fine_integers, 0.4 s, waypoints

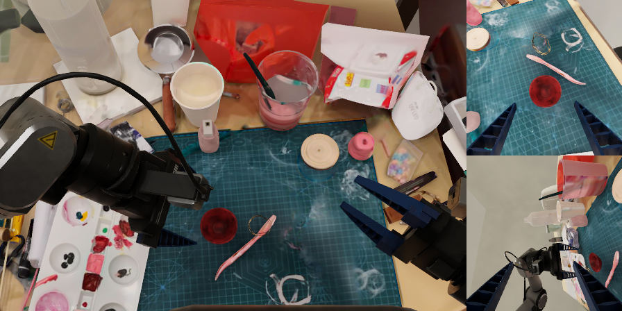R 313 -170 179, 60 80 -5, -10 1 -99, 84. L 319 51 67, -15 -65 -74, -97 22 0, 81. Camera 136 -7 806, 35 0 -94, 0 -100 0
31296,-16997,17885,-15321,5915,-4268,8400,31906,5071,6663,15610,-19602,5990,8104

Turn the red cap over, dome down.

31283,-17028,17851,-15323,5939,-4244,8444,31104,1732,2518,15619,-19597,5995,7995
